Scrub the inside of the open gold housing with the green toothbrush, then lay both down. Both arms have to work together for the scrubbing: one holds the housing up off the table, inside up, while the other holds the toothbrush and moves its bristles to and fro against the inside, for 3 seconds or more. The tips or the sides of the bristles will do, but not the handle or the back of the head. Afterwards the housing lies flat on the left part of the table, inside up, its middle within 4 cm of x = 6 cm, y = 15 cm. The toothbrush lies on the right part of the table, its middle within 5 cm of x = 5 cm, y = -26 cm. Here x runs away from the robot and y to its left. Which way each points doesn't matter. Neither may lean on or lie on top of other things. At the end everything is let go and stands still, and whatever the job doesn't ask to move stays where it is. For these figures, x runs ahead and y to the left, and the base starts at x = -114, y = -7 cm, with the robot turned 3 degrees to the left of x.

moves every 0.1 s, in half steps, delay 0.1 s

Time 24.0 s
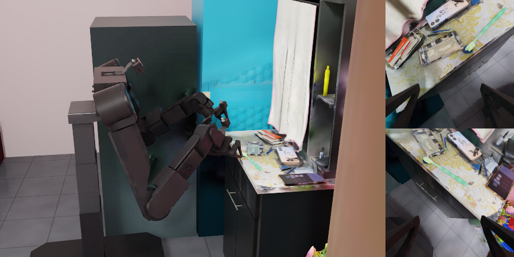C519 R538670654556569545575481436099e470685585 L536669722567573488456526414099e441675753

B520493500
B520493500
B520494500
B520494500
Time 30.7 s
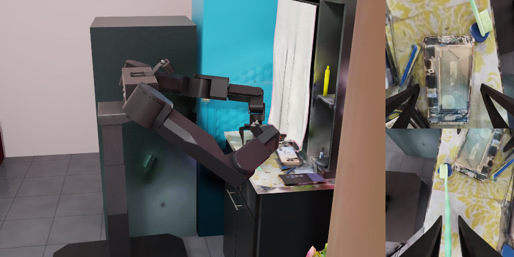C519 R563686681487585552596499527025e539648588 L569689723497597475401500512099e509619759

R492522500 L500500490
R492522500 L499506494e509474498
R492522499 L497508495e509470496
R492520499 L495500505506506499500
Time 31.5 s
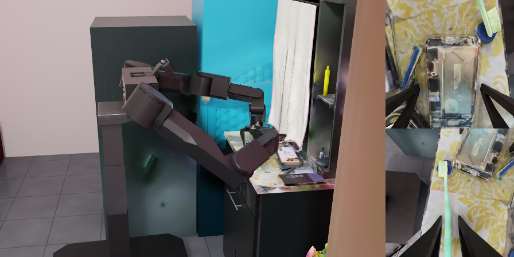C519 R563689682487584552596498527025e538649588 L570690721498596473401502512099e511615758

R492514499 L491506502
R492512499 L491504494
R493512497 L491504494
R494510497 L491504494
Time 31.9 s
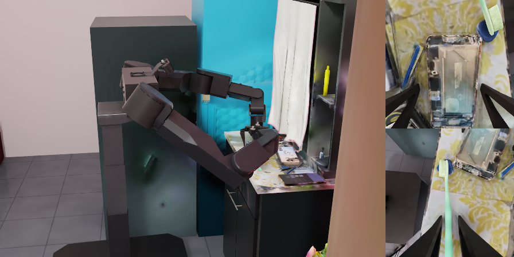C519 R563690682486585552596499527025e538649589 L570690722499597475401502513099e512613758

R496508499 L491502494
R496508499 L493504497
R496506497 L494504501
R496508497 L495504503
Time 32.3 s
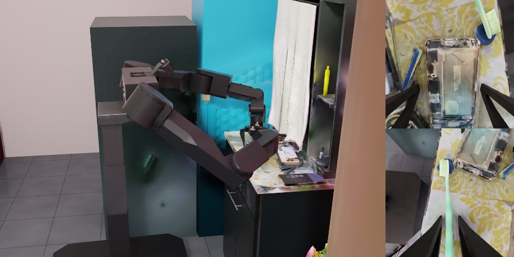C519 R562690682486584552596499528025e538650588 L570690721498597474401502514099e512613758

R496506499 L495504503
R496506499 L498504502
R496506499
R496506499
R496506499
R496506499
R496506499
R496506499
R496508499 L498506500500500502493
R496508499 L498508502500500502493
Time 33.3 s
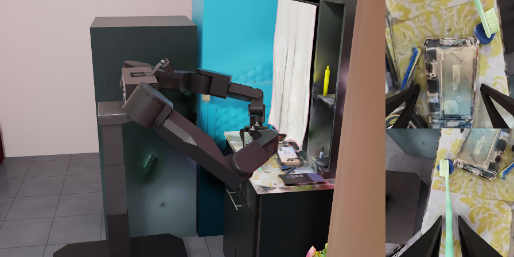C519 R562690682486584552596499528025e538650588 L569690721497597474401501514096e511613758

R496508497500500502493 L500506500502500500492
R496508497500500502493 L504506499502498498495e507484493
R496508497500502502492 L505504497500498500493e510480492
R498506498498502502495 L504504503504500499494
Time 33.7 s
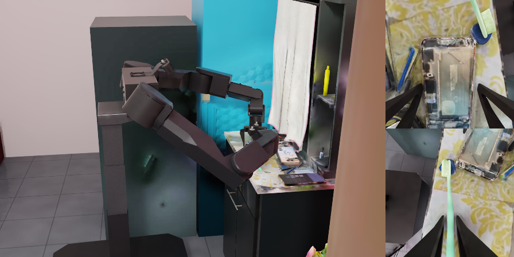C519 R562690682486584552596499529018e538650588 L568691722496596472401500513087e512612758

R498506498498502502493 L506504499504500499493
R500506498500502502495 L507502497502500498494
R500506498500502502486 L507502497502500498460
R501506496498502502488 L507502497502500498460e508488491
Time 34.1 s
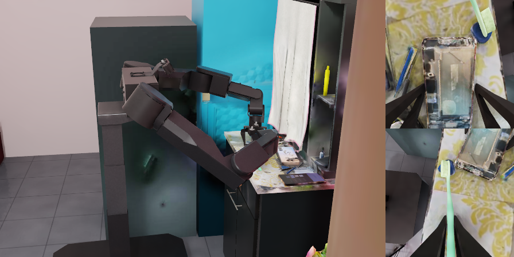C519 R562690682486584552596499528009e538650588 L568691722496596473401500513077e512610758

R501506496498502502491 L507502497502500498460e508488491
R500506498500502502491 L506504499502500498460
R500506498500502502491 L507502497502500498460
R501498496 L507502497
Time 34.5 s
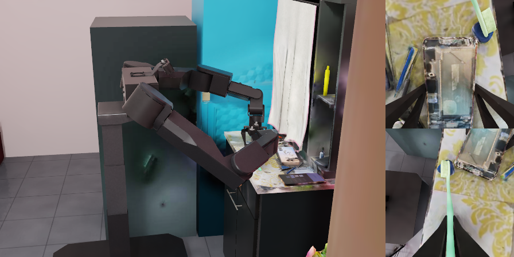C519 R562690682486584552596499528009e538650588 L568691722497596473401500513077e512609757

R501488496 L507498497
R503470496498500498491 L507494497
R502452498 L507488497
R506430499504498480491 L506482499e507470495
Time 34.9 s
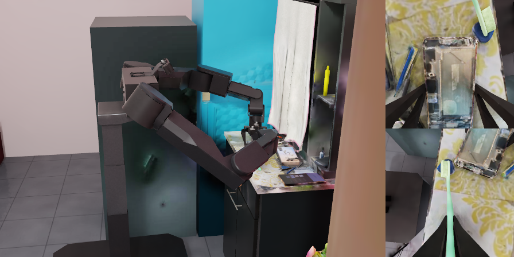C519 R560689682484585550596502527009e538650588 L568691722497596473401500512077e512609757

R512414500508498467491 L506474499e505464495
R517404497510496459491 L504466499502498498490
R526400493511498455491 L505458493499494496490
R523404498511498455491 L508452500501492494490
